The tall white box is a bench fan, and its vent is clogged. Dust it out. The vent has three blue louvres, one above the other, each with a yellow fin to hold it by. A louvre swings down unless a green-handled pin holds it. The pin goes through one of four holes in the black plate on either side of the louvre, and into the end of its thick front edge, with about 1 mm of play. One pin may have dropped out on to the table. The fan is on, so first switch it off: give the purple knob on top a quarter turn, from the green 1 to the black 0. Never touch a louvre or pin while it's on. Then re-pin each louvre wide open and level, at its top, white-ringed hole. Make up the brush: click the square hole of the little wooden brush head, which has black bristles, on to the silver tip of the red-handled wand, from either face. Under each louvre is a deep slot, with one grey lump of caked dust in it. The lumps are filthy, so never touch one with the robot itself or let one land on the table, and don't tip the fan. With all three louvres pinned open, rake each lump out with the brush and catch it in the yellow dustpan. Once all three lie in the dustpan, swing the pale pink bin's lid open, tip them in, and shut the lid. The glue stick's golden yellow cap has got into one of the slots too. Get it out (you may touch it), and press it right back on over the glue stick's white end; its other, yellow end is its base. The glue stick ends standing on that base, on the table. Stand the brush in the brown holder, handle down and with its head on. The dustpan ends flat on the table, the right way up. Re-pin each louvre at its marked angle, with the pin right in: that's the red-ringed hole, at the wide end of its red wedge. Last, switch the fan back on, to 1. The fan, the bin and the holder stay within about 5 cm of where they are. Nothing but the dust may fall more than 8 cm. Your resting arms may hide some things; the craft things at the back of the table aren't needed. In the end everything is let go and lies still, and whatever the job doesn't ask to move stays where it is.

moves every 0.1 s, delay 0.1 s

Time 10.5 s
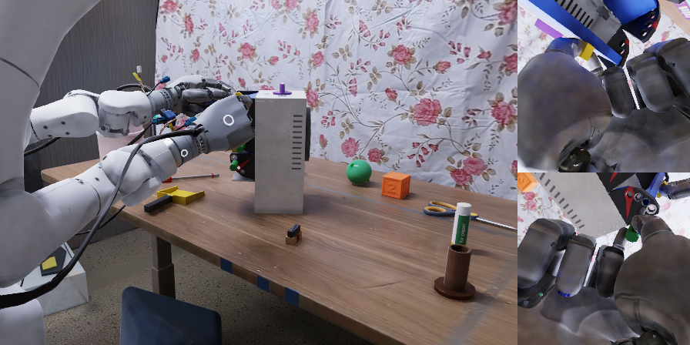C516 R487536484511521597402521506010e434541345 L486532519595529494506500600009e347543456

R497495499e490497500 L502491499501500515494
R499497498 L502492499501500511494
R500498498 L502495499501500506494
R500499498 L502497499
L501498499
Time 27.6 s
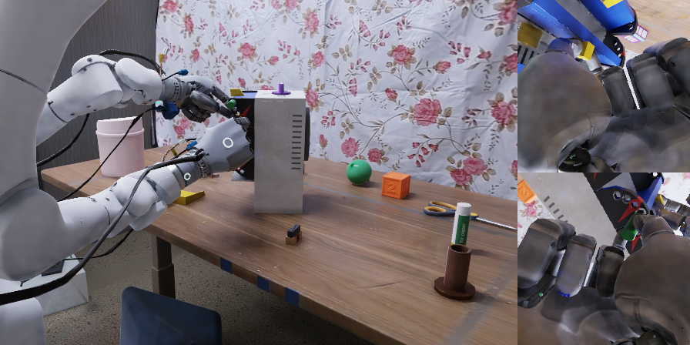C516 R486549491511522597403525505013e434543353 L486545516572569504496499600009e364548453

R500500500 L501498499
L501498499
L501498499
L502498499
R499500491 L502498499
R499500483 L501498499
R499501478 L501498499
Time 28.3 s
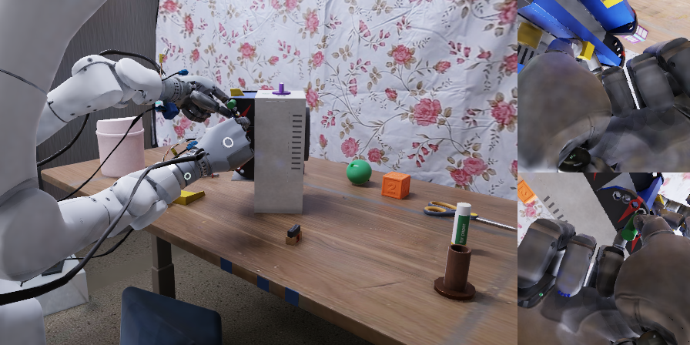C516 R486549490511523597403526505013e434543353 L486545517572569504496499600009e364548453

R499500480 L501498499
R500501488e491495492 L501498499
R500500495e492497498 L502498499
R501501498 L502498499
L501498499
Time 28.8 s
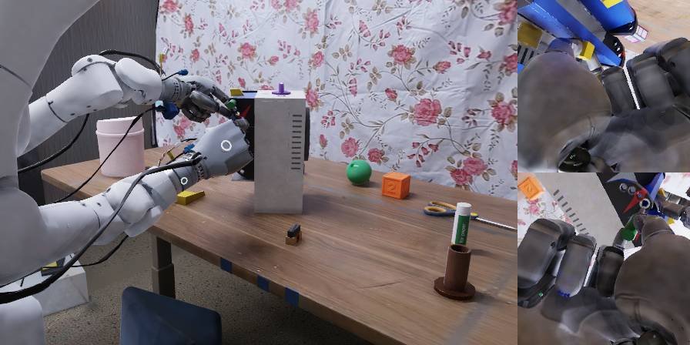C516 R485548484511522597403526505013e432541348 L486545517572569504496499600009e364548453

L501498499
L502498499
L502498499
L502498499
R499500503500501500490 L502498499
R499500506 L501498499
R499500505e502502506 L501498499e499500499
R499499506501502500490 L502498499
R499499504e504503505 L502498499e499500500
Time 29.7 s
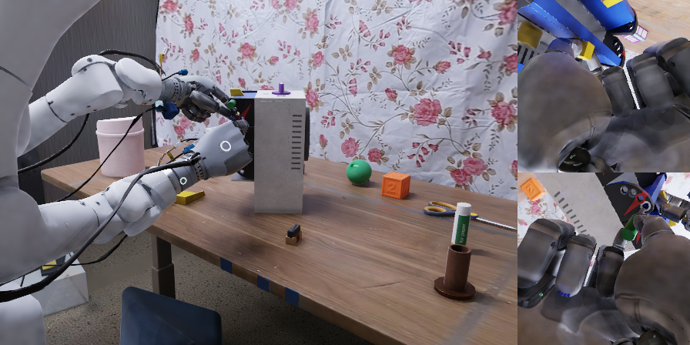C516 R486549485512523597403525506013e431541349 L486544517572569504496499600009e364548453

R497499506 L502498499
R498499507 L502498499
R499499506e503502505 L502498499e499500500
R500498506 L502498499
R500498506 L502498499
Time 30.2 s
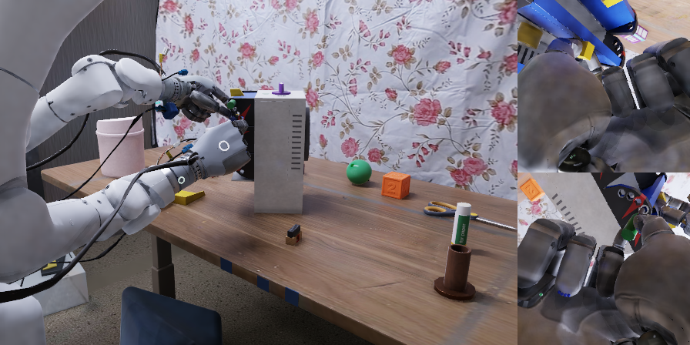C516 R485549487513523597404525507013e432542351 L486544517572569504496499600009e364548453

R500499505e504502504 L502498499e499500500
R500499506 L502498499
R500499507 L502498499
R499499508 L502498499
R499500505e504502504 L502498499e499500500
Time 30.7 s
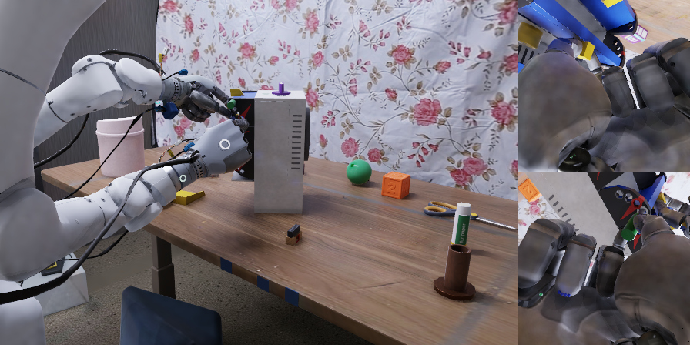C516 R485549489513522597404525508013e433543353 L486544517572569504496499600009e364548453

R499500506 L502498499
R499500508 L502498499
R500500508 L501498499
R500500500 L502498498
R500500500 L502498498
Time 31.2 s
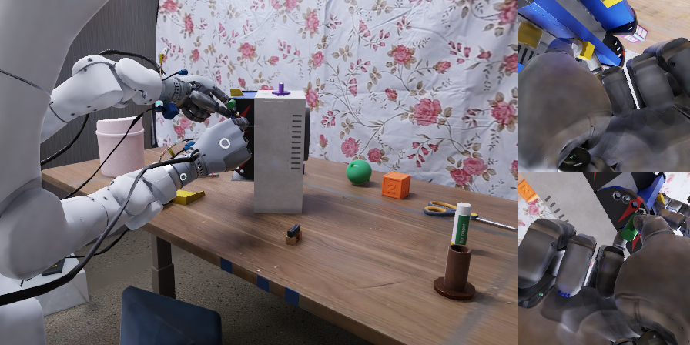C516 R485549491514522597404525508013e434544355 L486545517572569504496499600009e364548453

L502498498
L502498498
L502498498
R500500500500501500514 L502498498
R500500500500501500506 L502498498
L502498498
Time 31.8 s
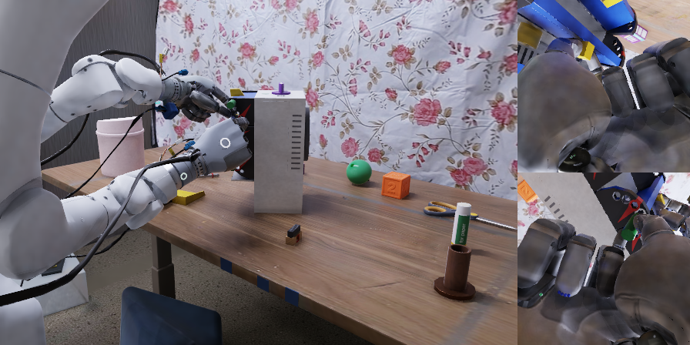C516 R486549491514522597404525508015e434544355 L486545517572569504496499600009e364548453

L502498498
L502498498
L502498498
L502498498
R500502501500498500500 L502498498
R501504502500496501500 L502498498
R502504502499497501484 L502498498
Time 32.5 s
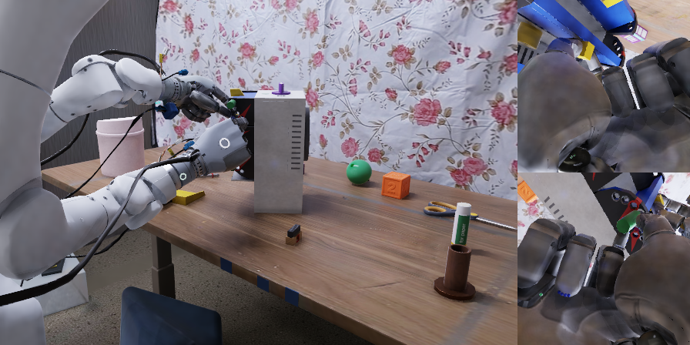C516 R485549491512522597403525507017e434544355 L486545517572569504496499600009e364548453

R503501500499499500484 L502498498
R501503500499499500493 L502498498
R501503500499500500494 L502498498
R501503500499500500494e496499501 L502498498
R501503500 L502498498
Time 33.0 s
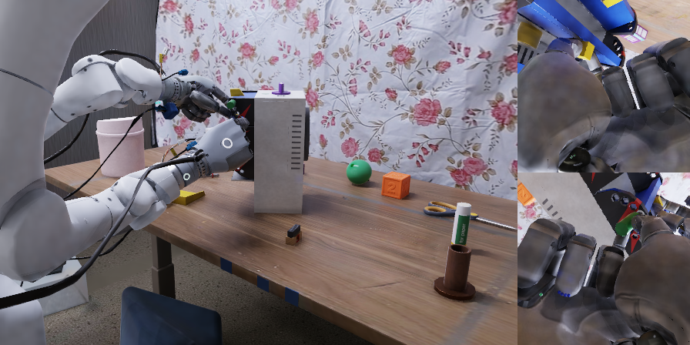C516 R485549492511522597403525505009e436544354 L486544517572569504496499600008e364548453

R501503500 L502498498
R501503500 L502498498
R501503500 L502498498
R501503500 L502498498
R501503500 L502498498
R501503500 L502498498
R501503500 L502498498
R501501500 L502498498
R501499500 L502498498
R501499503 L502498498
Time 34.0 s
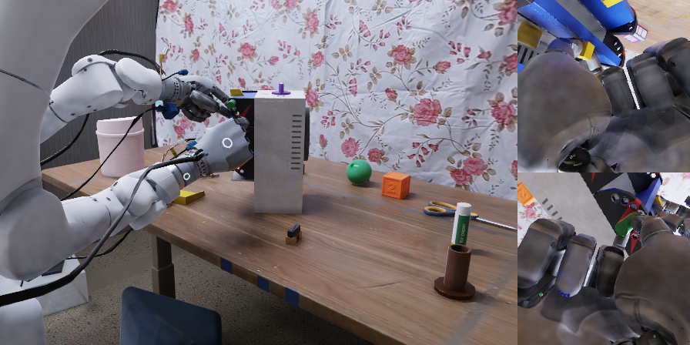C516 R485549492511522597403525505009e435544354 L486544517572569504496499600008e364548453

R501499503e502501502 L502498498e499500499
R501500505 L502498498
R500500500 L502498498
R500500500 L502498498
L501498498
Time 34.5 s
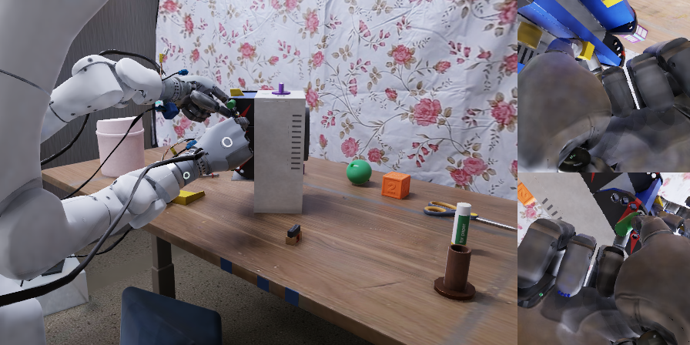C516 R485549492511523597403525505009e435544355 L486544517572569504496499600008e364548453

L501498498
L502498498
R500499503 L502498498
R499498505 L501498498
R499498508 L501498498
R500500500 L502498498
R500500500 L502498498
L502498497
L502498497
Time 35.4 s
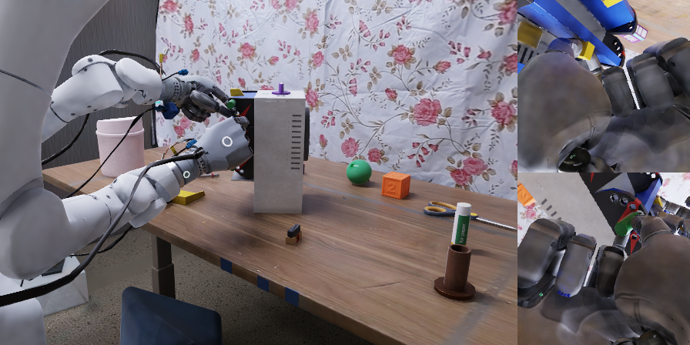C516 R485549492511523597403525505008e435544354 L486544517572569504496499600008e364548453

R499500492 L502498498
R499500483 L502498498
R499500477 L501498498
R500499478e488492484 L501498498
R500498487e489494492 L502498498
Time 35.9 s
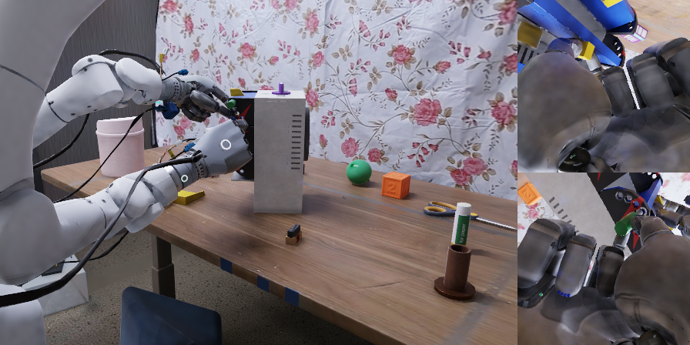C516 R485549487510523597403525504008e434543350 L486544517572569504496499600008e364548453

R501499494 L502499498
R501498499 L502499498
R501497499 L502498498
R501497500 L502498498
R501497500 L502499498
R500497500 L502499498
R500497500 L502499498
R501497500 L502499498
R501497500 L501499498
R500497500 L501499498
R500497500 L502499498
R501497500 L502499498
R500497500 L502499498
R500497500 L502499498
R501497500 L501499498
R501497500 L501499498
R500497500 L502499498
R500497500 L502499498
R500497500 L501499498
R500497500 L501499498
R501497500 L502499498
R501497499 L502499498
R501498499 L501499498
R501498499 L501499498
L501499498
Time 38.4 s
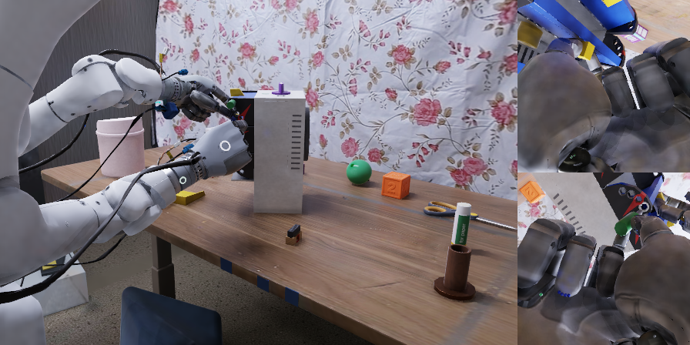C516 R485549485510523597403524504008e432541348 L486544517572569504496499600008e364548453

L502499498
R499497502501498500495 L501500498500501496495
R498494505503496500495 L501501498499501493495
R499495505502497500495 L499502498499501495495
R501498503 L500502498
L501501498
L501501498
